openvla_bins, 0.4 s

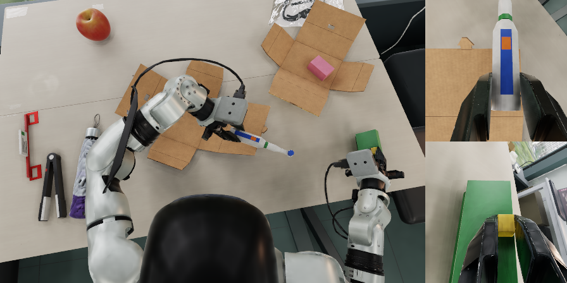R 399 25 630, 42 -69 59, 64 -24 -73, 14. L 59 -17 580, 70 45 56, -34 89 -29, 24. Camera 671, 0 -31 -95

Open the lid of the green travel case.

121 128 129 126 165 115 0 128 128 128 128 128 128 29
